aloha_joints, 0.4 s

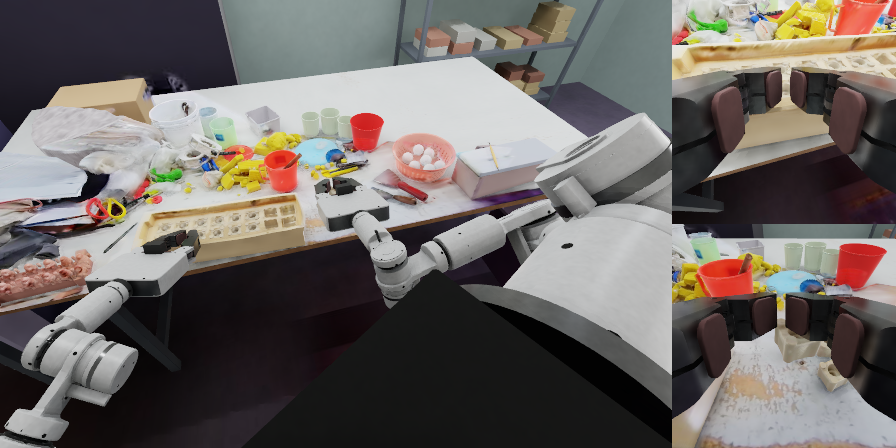R joints 118 -51 13 111 -31 -92 -79, 618 -532 139, 83 -41 -38, -46 -89 -4, 13. L joints -115 -98 146 -74 2 35 -23, 750 -120 103, 63 -62 -47, -69 -72 1, 22. Torso joints 328. Base. Head -42 48. Camera 45 -42 785, 50 -45 -74, -67 -74 -1
[-1.999, -1.712, 2.552, -1.298, 0.040, 0.607, -0.405, 0.22, 2.060, -0.881, 0.234, 1.937, -0.535, -1.610, -1.371, 0.13, 0.328, 0.000, 0.000, 0.000, -0.735, 0.836]

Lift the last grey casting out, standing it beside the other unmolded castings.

[-1.999, -1.712, 2.552, -1.298, 0.040, 0.607, -0.405, 0.21, 2.011, -0.894, 0.261, 1.885, -0.576, -1.562, -1.356, 0.13, 0.328, 0.000, 0.000, 0.000, -0.735, 0.836]
